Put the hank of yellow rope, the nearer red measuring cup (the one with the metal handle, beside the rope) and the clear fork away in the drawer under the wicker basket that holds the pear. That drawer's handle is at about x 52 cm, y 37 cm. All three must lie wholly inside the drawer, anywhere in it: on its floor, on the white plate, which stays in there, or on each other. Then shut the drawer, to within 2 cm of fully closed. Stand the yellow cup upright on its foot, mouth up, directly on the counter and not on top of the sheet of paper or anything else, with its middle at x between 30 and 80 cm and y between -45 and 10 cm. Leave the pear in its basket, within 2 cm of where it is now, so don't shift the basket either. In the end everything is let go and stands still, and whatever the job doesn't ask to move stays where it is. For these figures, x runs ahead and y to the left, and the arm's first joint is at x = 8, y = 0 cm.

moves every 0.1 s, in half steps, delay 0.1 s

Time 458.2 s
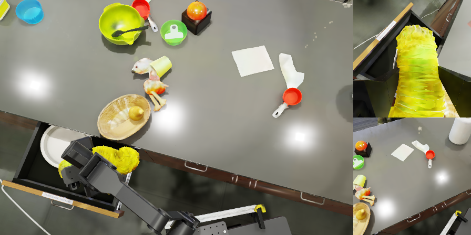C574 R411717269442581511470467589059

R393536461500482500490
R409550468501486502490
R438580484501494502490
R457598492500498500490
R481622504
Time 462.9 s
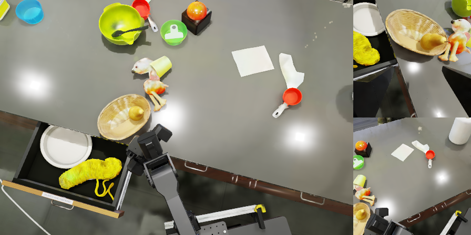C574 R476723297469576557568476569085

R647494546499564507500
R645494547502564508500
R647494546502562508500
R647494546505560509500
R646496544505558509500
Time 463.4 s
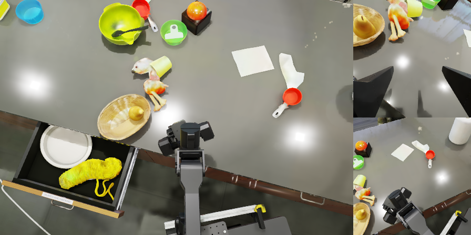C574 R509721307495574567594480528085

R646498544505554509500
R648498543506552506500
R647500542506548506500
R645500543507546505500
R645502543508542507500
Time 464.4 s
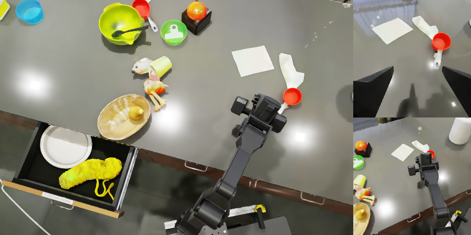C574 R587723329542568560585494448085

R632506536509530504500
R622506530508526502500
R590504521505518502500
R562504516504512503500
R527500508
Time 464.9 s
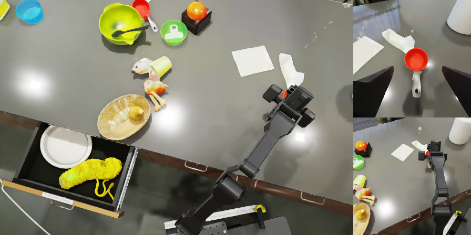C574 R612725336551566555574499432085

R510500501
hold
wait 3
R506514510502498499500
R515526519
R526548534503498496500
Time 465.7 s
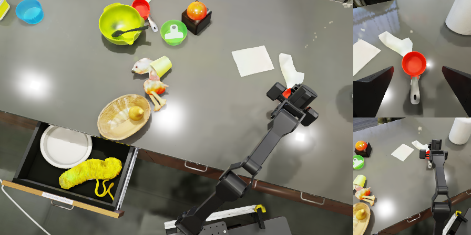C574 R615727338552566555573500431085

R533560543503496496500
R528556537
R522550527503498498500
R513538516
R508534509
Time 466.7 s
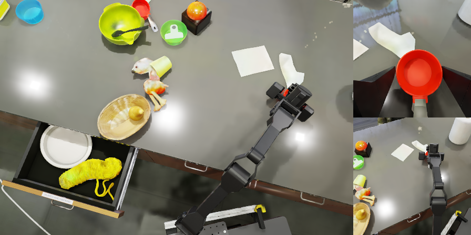C574 R622744346552564557574500433073

R500502500500500500492
R500498500500500500495
R500498500500500500495
R498484497500500500506
R494472494
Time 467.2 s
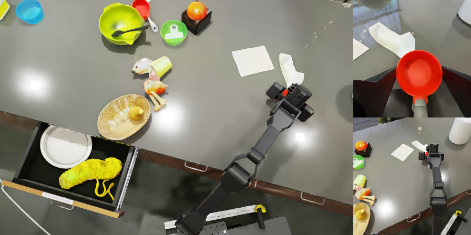C574 R622744346552564557574500433072

R486446483
R480428477
R476428470
R474432469
R477452476
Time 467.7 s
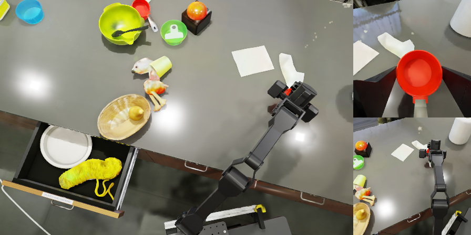C574 R618729342552564557574500433072

R484464484
R493482492
R498494497
hold
hold
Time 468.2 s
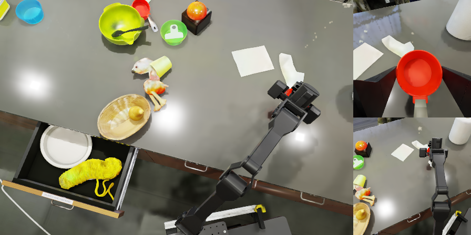C574 R615723339552564557574500433072

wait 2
R480496493500498500500
R459494484500494500500
R421492473500488500500
R397488464500486500500
R374486456500482500500
R365484452500480500500
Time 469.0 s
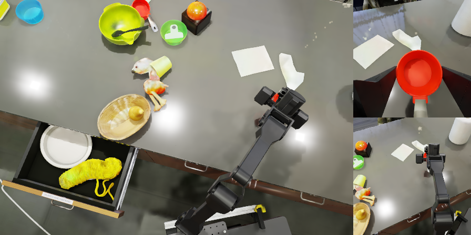C574 R598720332547564561579500439072

R362484449500476500500
R361484447500476500500
R361482447500474500500
R362482449499472498500
R362484449499470498500
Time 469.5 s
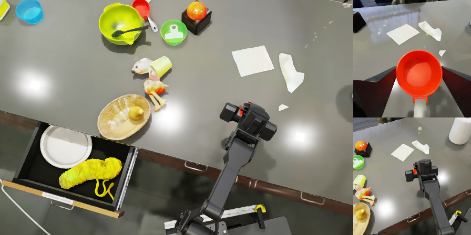C574 R560714318532564570591499459072

R360484450500468500500
R359484448500464500500
R357484449500460500500
R356488452500456500500
R357488454500454500500
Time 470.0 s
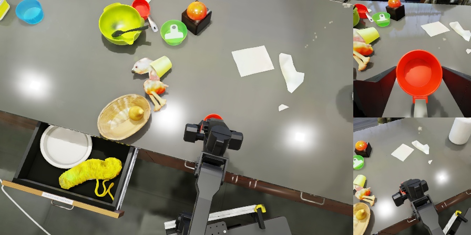C574 R524710306508563577600499490072

R355490457500450500500
R354492460500446500500
R352494461500444500500
R352494461502444499500
R351498464500444500500
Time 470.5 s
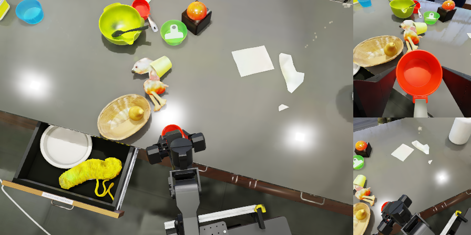C574 R487708296473563572593499536072

R351498467502444499500
R351498471503446501500
R350502474501448502500
R351502476500454500500
R349504476500456500500
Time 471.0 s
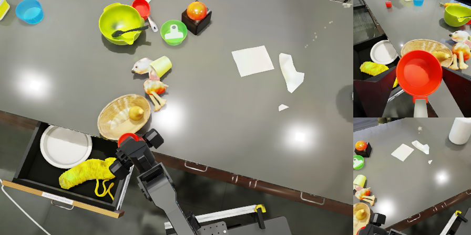C574 R449708289443563553567500574072

R350504481503460501500
R352508484503464501500
R352510484501466502500
R352510489501470502500
R353512491501472502500
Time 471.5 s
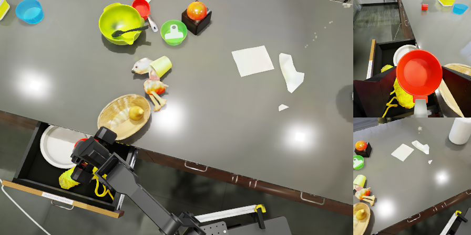C574 R412711285429562533542499591072

R351514492501474502500
R352516493501478502500
R352514493503480501500
R372526496502484499500
R389540498500486500500
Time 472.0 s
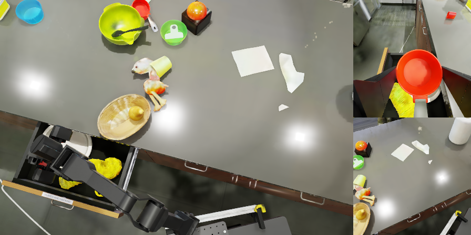C574 R375717283424562520523498597072

R421568505500490500500
R444588511
R471618514499500498500
R488638516
R499646519498502497500
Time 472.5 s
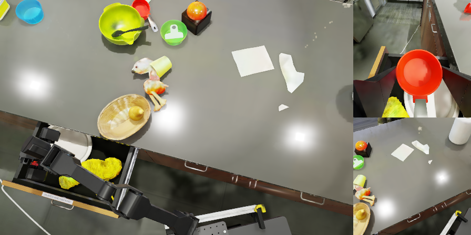C574 R364738285423562516520499598072

R500642521498502497500
R501616513
R499592507
R499564503
R498542501
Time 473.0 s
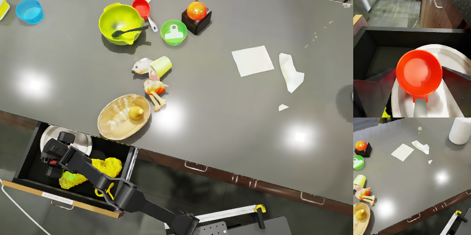C574 R364769289425564516521500598072

R497520499500500500515
R499510498499502498515
R499502498500500500510
hold
hold
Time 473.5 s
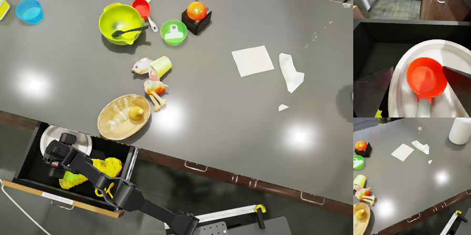C574 R364772289425564517521499598086

hold
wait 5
R502478499
R503456501
R502418499
R502392499
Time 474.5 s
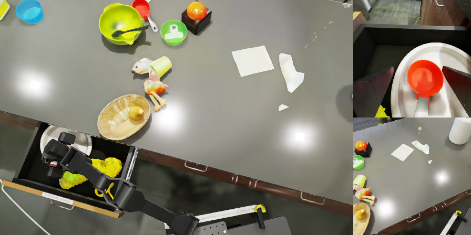C574 R364764288425564516521500598086

R505392481507496496495
R507408467514492492495
R511440437526484485492
R516462418534476483492
R521488390545466477495
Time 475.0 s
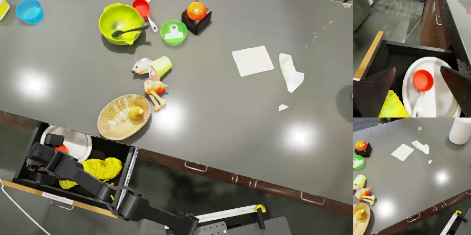C574 R366744277429567519509483598066

R522498375552460473492
R523504368555456471492
R524504370556454473492
R523506377556454473492
R522510380557452475492
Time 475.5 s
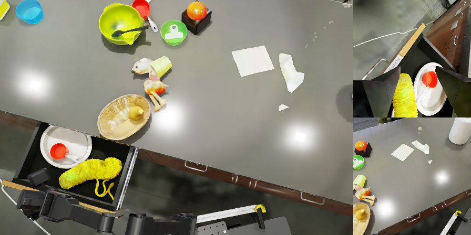C574 R371744248436573523469448579052

R521528394552454478492
R519546407548458480492
R513574438543466483492
R510594456538472486492
R505614484528482489492
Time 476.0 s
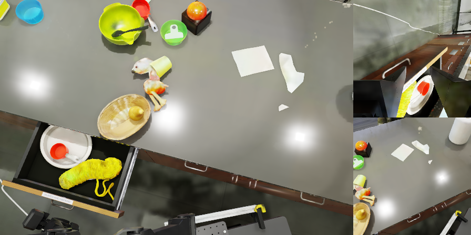C574 R376758224439573531433432531021

R502618499521488493492
R499594507514494497492
R501570511510496497492
R503534521506500499495
R507514528504504500492
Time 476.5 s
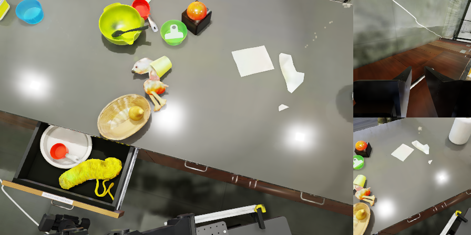C574 R377779226441572536429432518002

R508502535503506498496
R508498535502506499500
R514500550503506498500
R516498565506508499500
R521500582510510497500
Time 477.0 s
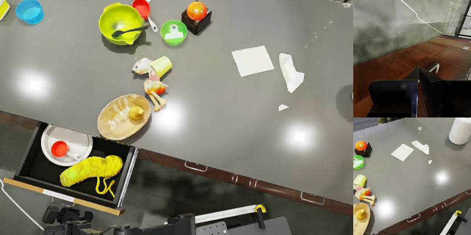C574 R380780236443572540429433520000

R525498594510510497500
R527498602511510496506
R527496606511512496500
R526496607510514494500
R526496604509514495500
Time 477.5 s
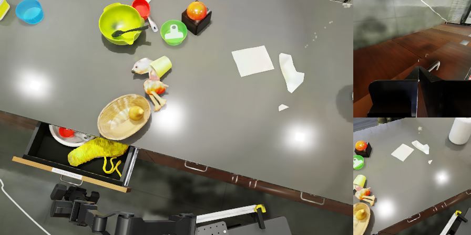C574 R386780260450571550427434520000

R526496604510512494500
R527496606510512494500
R526494607510512494500
R526494604509512492500
R523494595508510493500
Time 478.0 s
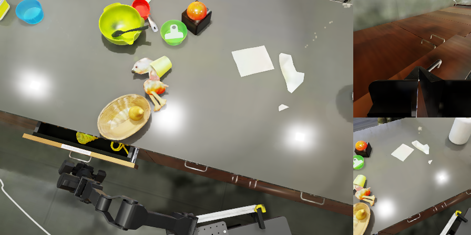C574 R393780285460569560426437523000

R522496584508510493500
R517494571507508496500
R513494559505506497500
R510494543503504498500
R507494533
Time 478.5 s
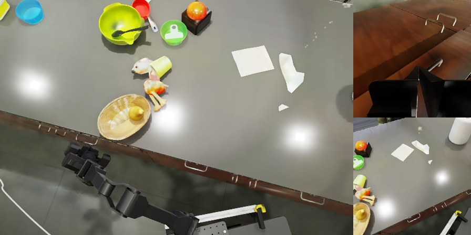C574 R398780302467568565424440525000

R503496517
R498496505
hold
R499498503
R499496503
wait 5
R500492479500496500500
R503486460498492501500
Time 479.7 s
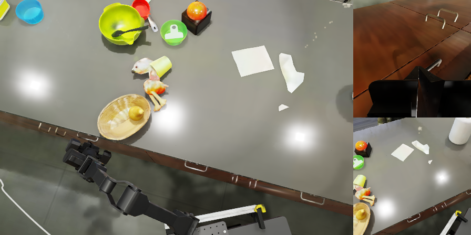C574 R398779303466568565424439524000

R507468455497490502500
R511456457495490503500
R514420472496492505500
R518396479497492504500
R520372482498492505500
